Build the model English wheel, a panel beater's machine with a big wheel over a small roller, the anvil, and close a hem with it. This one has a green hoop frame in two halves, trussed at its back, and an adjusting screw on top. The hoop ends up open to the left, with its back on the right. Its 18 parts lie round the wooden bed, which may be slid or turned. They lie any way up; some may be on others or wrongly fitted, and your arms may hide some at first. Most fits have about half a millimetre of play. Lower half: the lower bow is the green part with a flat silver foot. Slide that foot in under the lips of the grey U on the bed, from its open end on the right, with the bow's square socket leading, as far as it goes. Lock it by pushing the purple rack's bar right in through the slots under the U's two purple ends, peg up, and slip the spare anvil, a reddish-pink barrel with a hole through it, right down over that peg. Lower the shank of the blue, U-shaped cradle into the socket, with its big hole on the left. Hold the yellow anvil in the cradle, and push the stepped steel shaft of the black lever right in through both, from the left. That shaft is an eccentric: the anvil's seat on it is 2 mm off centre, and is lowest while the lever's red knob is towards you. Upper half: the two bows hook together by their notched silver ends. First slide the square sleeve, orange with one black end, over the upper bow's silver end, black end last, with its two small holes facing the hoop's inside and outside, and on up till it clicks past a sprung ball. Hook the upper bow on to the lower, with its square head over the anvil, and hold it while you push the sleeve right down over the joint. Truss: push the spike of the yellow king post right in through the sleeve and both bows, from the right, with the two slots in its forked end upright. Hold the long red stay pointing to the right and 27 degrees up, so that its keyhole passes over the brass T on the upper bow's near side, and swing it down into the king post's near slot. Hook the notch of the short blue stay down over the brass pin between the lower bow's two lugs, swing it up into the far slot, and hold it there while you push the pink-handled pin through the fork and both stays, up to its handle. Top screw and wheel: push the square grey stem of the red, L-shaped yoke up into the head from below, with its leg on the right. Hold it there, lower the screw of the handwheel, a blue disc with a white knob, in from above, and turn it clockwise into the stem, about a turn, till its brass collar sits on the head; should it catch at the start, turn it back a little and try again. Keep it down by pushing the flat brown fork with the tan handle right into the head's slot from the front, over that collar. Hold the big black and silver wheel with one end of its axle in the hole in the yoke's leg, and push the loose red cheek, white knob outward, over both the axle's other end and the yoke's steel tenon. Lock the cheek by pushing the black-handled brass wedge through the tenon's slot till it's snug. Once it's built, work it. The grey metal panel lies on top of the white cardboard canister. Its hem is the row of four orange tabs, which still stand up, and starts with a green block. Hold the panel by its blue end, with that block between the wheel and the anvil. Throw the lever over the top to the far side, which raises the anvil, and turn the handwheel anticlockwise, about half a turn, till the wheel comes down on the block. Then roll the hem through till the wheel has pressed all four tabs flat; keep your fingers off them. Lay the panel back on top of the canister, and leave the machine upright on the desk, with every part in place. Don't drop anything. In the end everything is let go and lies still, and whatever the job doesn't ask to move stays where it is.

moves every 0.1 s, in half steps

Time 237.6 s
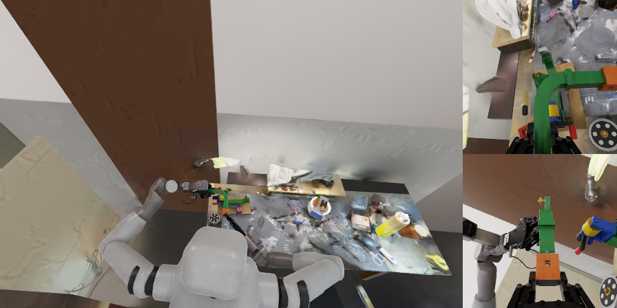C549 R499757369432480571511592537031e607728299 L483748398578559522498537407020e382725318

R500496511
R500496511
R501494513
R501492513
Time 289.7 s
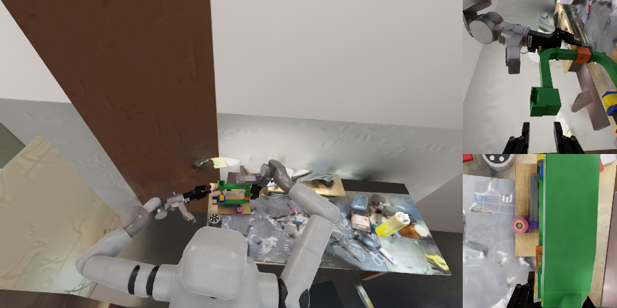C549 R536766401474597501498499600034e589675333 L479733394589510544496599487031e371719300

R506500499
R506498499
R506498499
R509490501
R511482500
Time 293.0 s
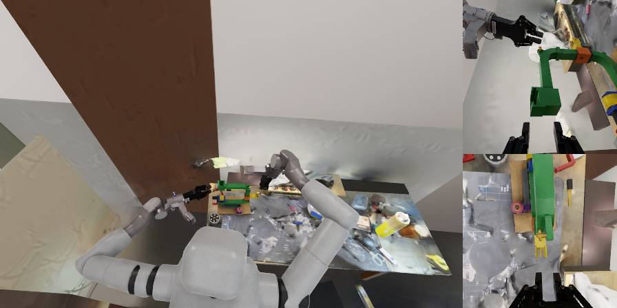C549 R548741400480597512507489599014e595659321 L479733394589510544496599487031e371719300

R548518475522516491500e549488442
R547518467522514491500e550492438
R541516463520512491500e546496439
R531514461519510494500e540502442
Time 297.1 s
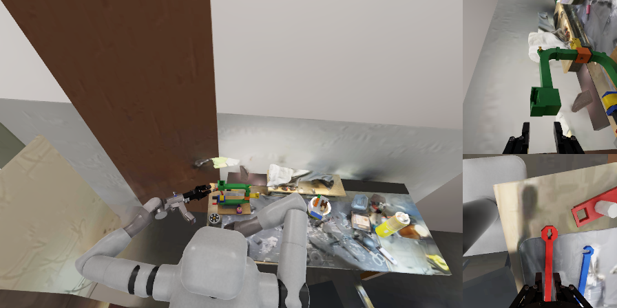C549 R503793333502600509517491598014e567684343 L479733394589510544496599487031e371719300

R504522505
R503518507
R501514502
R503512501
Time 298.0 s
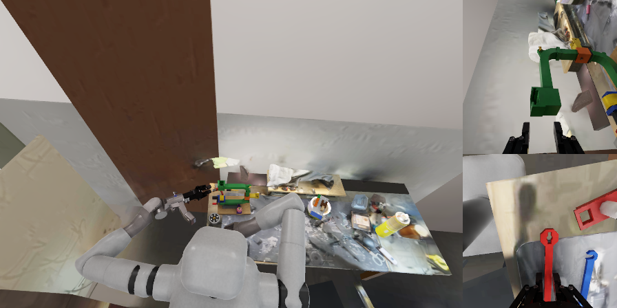C549 R504796334503599510517490598011e565685344 L479733394589510544496599487031e371719300

R501504502502500499486
R502504499500500500491
R502504499500502500491
R502504499499502498491
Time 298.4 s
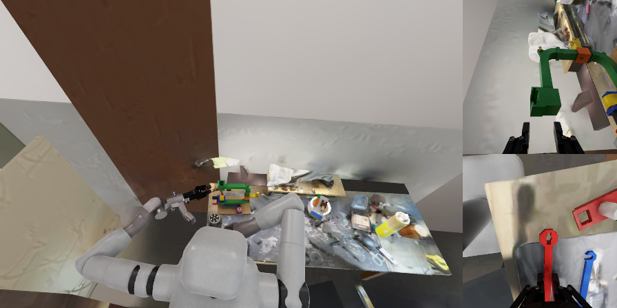C549 R504796334503599510517489598010e565685344 L479733394589510544496599487031e371719300

R502500499
R502496499
R502482499
R500470500
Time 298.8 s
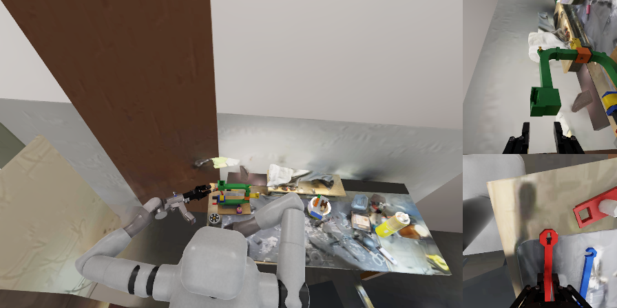C549 R504794333504599509518490598010e565683344 L479733394589510544496599487031e371719300

R499464503
R500464504
R500464504e499456494
R500466504e499452492
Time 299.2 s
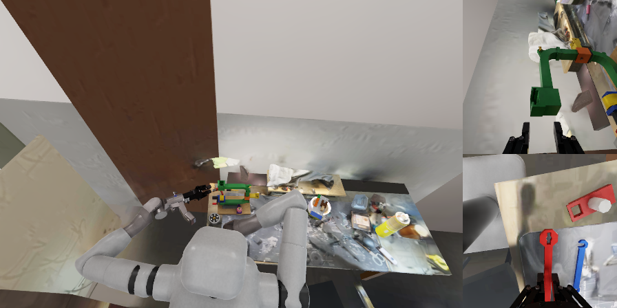C549 R504787333504600509518490598010e566677343 L479733394589510544496599487031e371719300

R501480506
R500492504
hold
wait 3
R501500502e506502499
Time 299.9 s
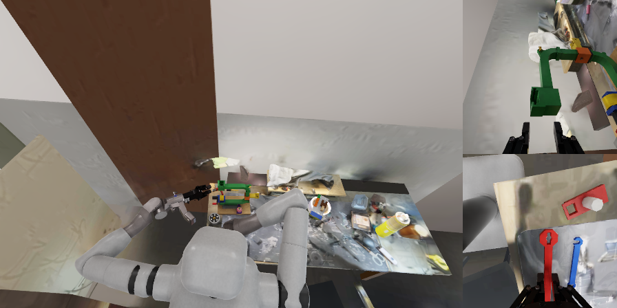C549 R504785334504599510518490598010e566674342 L479733394589510544496599487031e371719300

R501502508503498501491e508504499
R503504518506496504491e513506499
R509506527510496502491e518508497
R514506533512498502491e521512498
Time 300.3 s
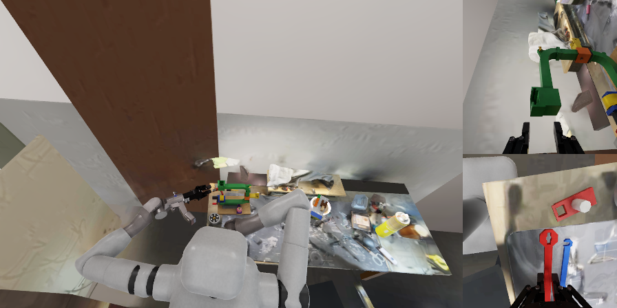C549 R505785339502599516515484598010e568675342 L479733394589510544496599487031e371719300

R515506539514496503491e524514496
R519506549519494503491e528516495
R520506552520494502491e532518493
R523506553520494502491e534520492
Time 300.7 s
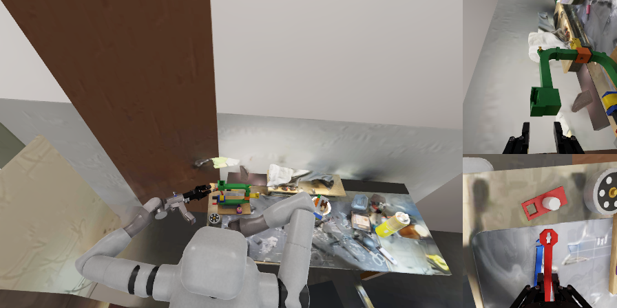C549 R507786350498595530511470595010e574678340 L479733394589510544496599487031e371719300

R524504557522492501491e539522490
R529502557524492501491e542524486
R529500557525492502491e543524484
R532496556527492502491e544524481
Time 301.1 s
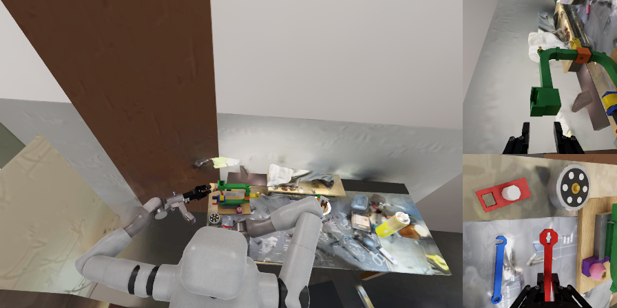C549 R512785363494587548505452588010e582683338 L479733394589510544496599487031e371719300

R536492554529492501491e545526479
R535490550530492500491e544526477
R535488546530492498491e544528475
R534484540530492498491e545526472
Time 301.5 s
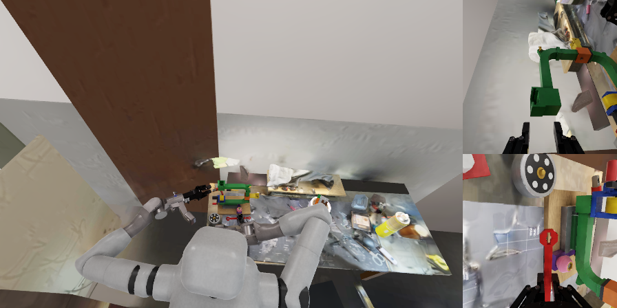C549 R518780375489573567499432574010e591688333 L479733394589510544496599487031e371719300

R536480534530492498491e545524468
R536478528530492498491e546524465
R535476522530492498491e543524464
R533474516529492496491e541522463
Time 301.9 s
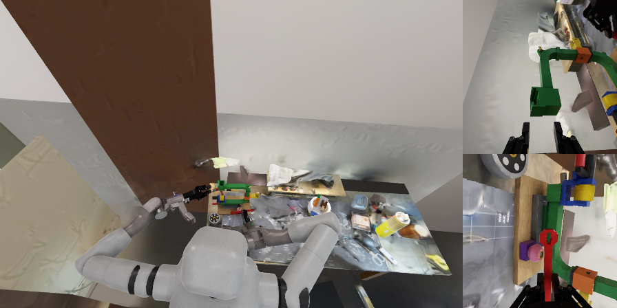C549 R524774382484555582493417555010e600692326 L479733394589510544496599487031e371719300

R533472510529492496491e540520461
R528470503529492496491e537518460
R526470495526492495491e535516459
R523468492524492496491e532514458
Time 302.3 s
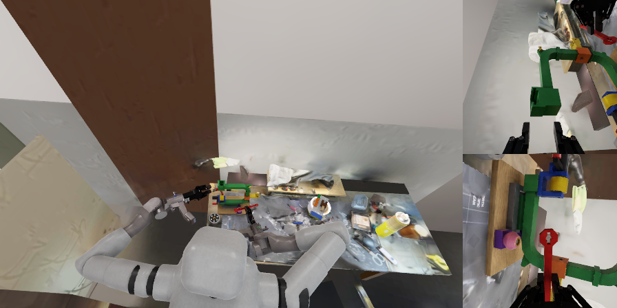C549 R528765383479536591487407534010e607696319 L479733394589510544496599487031e371719300

R523470488524492494491e530512459
R521472482524492494491e527512460
R517474480520494496491e524510464
R515474478518494497491e520510465
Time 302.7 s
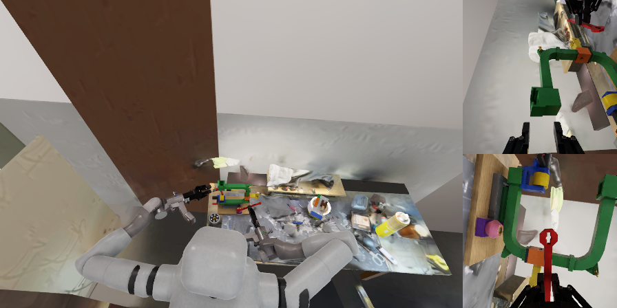C549 R531757380474520595483403516010e612698311 L479733394589510544496599487031e371719300

R510474478518494497491e519508468
R510480478516494496491e516508471
R507482480514494496491e513506475
R507486482512496497491e510504478
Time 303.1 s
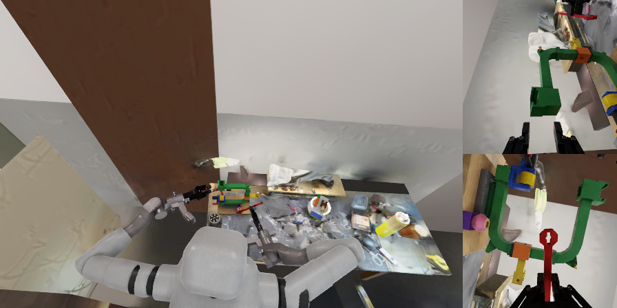C549 R532752377470509595480402503010e615699306 L479733394589510544496599487031e371719300

R504490483508498499491e508504483
R503494486506498498491e505504487
R501496491e505502491
R503502497e502500495
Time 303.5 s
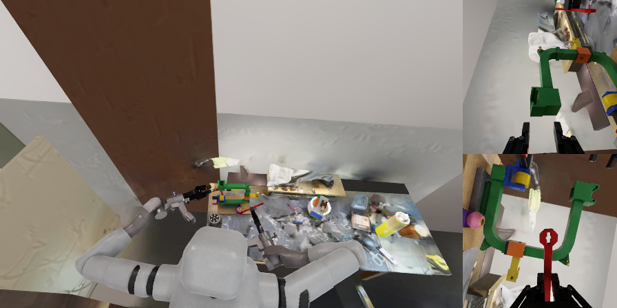C549 R533750375469506595479402499010e616699303 L479733394589510544496599487031e371719300

hold
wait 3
R497500499e501502497
R490498502500498500491e501506497
R482492508e498512496
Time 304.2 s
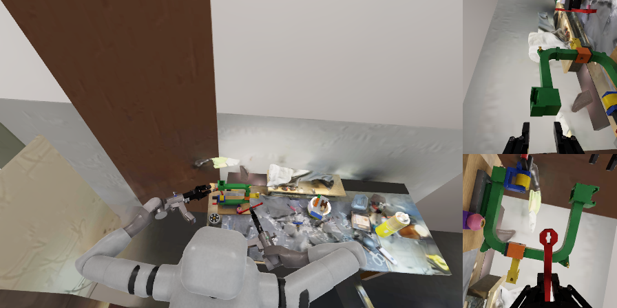C549 R531750375468506595478402499010e616700303 L479733394589510544496599487031e371719300

R475488513503496501491e500518496
R472486516503496501491e499522494
R474484522503498497491e500526489
R478478525505498496491e499530487
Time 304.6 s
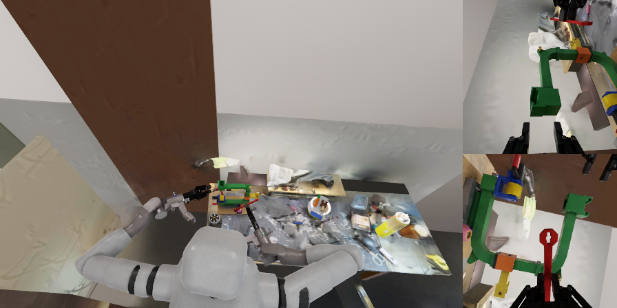C549 R525747379465505594477403496010e616705301 L479733394589510544496599487031e371719300

R487474530505502496491e500530485
R497474534505506491491e499532483
R509472535505510491491e498532481
R525470537506514489491e500532478
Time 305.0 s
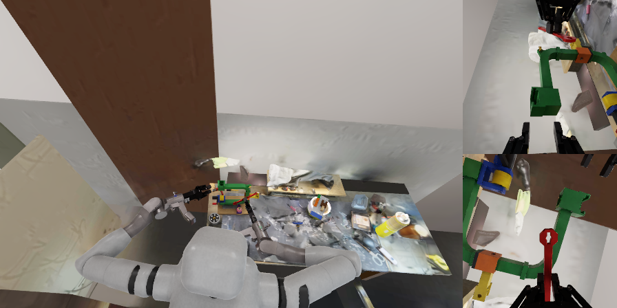C549 R525741385470503595470405494010e616711298 L479733394589510544496599487031e371719300

R536470539505518487491e499530477
R549472538506520489491e499528477
R556472535506522489491e499524477
R563476530503524488491e500520478
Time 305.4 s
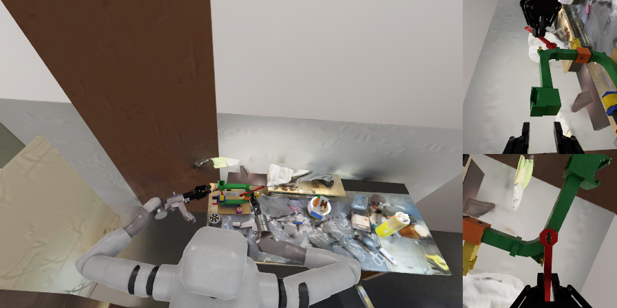C549 R535734393485501599460409495010e615716293 L479733394589510544496599487031e371719300

R559478525502522490491e500516480
R554482519503518492491e501512482
R542488512502514495491e500510485
R527494506501508497491e501506491
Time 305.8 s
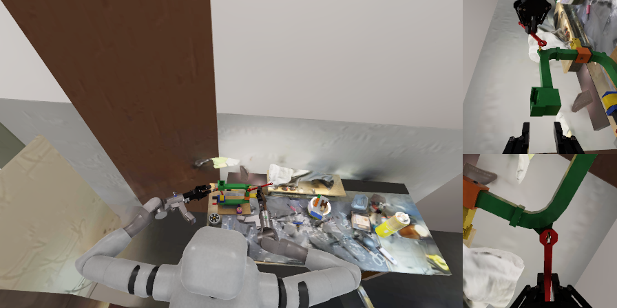C549 R544731396496500600455411498010e615718290 L479733394589510544496599487031e371719300

R510498502e500502496
R505500502
hold
hold
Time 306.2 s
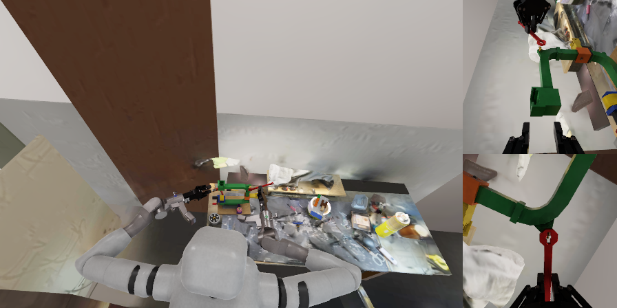C549 R545731396497500600455411498010e616719290 L479733394589510544496599487031e371719300

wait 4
R500500500502500499491
R500500500504500500491
R500500500507500501491
R497502499506500499491
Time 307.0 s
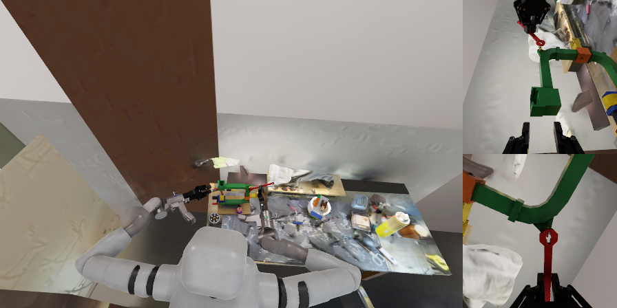C549 R546730397497496600455411495010e615719289 L479733394589510544496599487031e371719300

R497504499504500500491
R497502499504498500491e495520487
R498502501504498500491e493522483
R502504499505500502491
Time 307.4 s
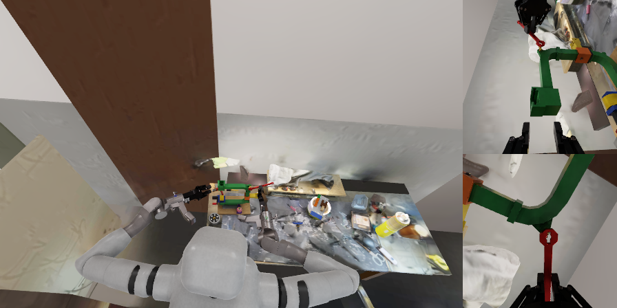C549 R545730397496492600455411491010e614722288 L479733394589510544496599487031e371719300

R499504503
R501502506
R499498509
R499498509
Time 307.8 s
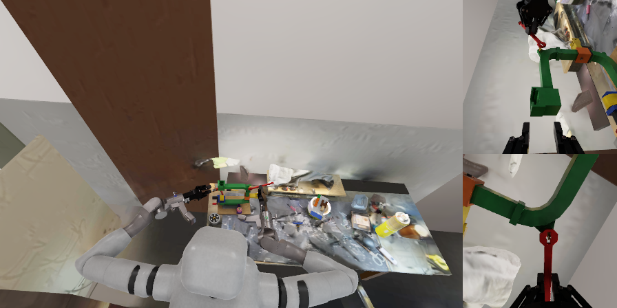C549 R545731398496492600455411491010e614723288 L479733394589510544496599487031e371719300

R499496509e491518495
R499496509e491520493
R501502508
R500502504
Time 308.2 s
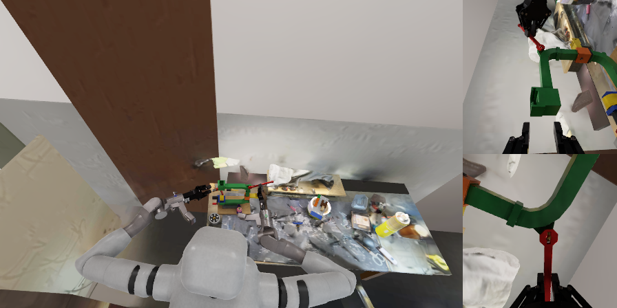C549 R545730399496491600455411490010e613726287 L479733394589510544496599487031e371719300

R499500507
R499500509
R501500506
R501500506
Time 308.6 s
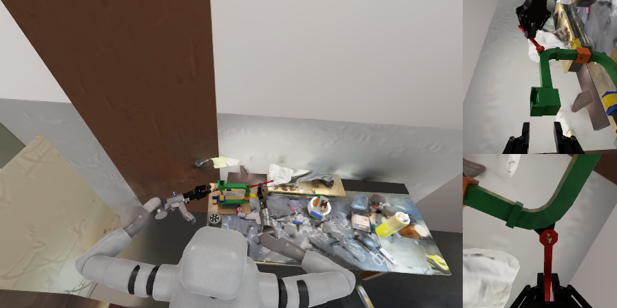C549 R545730401496491600455411490010e612726287 L479733394589510544496599487031e371719300

R499500509e492514497
R501500506e491516495
hold
hold
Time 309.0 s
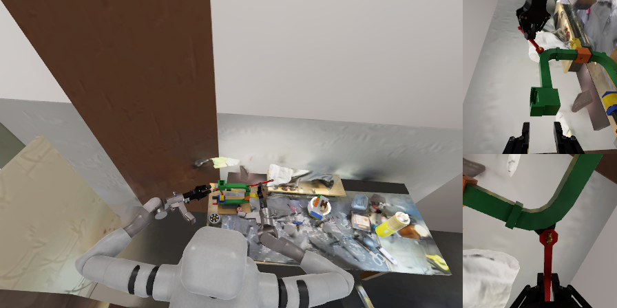C549 R545730402496491600455411490010e611728287 L479733394589510544496599487031e371719300

hold
hold
R500502500501500502491
R500504500500500504491
R503504501499500507491
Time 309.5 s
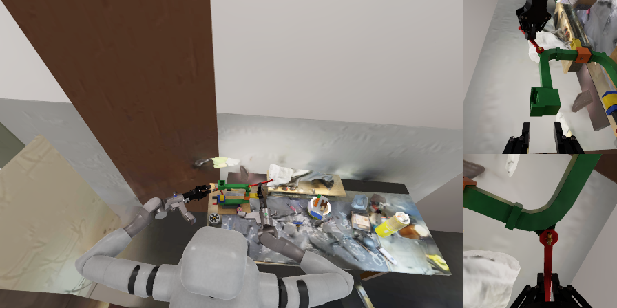C549 R545731402496491600457410490010e611728286 L479733394589510544496599487031e371719300

R503504501497500508491
R503506501499500513491
R502508499501500517491
R504510498499502518491
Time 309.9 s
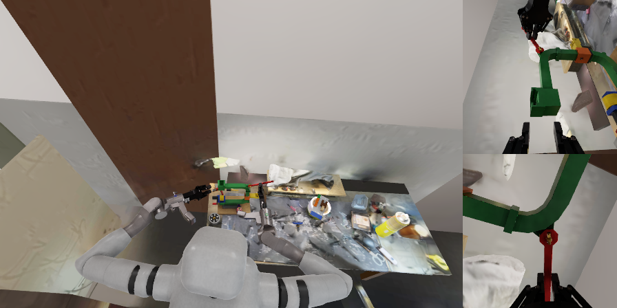C549 R546732402497491600466406491010e610730285 L479733394589510544496599487031e371719300

R504506498498502510491e490518487
R502506499500500511491e489520485
R502510499501500517491
R504510500499500518491
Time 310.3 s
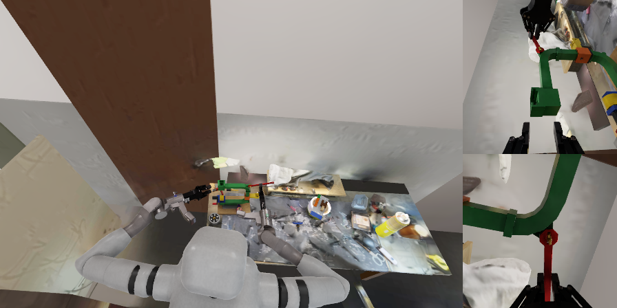C549 R546733402498491600476403491010e608734283 L479733394589510544496599487031e371719300

R502506499499500509491
R502506499500500511491
R502508499500500515491
R502510499499502518491
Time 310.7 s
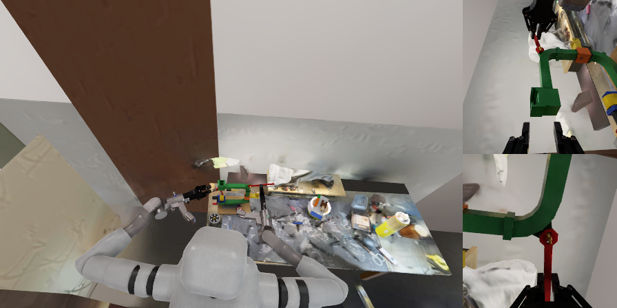C549 R547735402499491600485402491010e607736281 L479733394589510544496599487031e371719300

R500508500498502512491e486518488
R500508500500500511491
R502508499500500515491
R502510499499500518491
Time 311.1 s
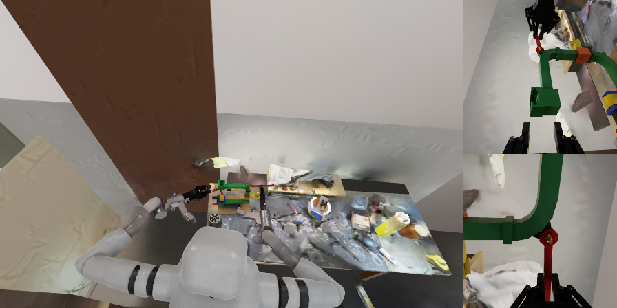C549 R547736402500491600495401491010e604739279 L479733394589510544496599487031e371719300

R500506500500500511491
R500508500500500511491
R500508500498500516491
R502510499499502518491
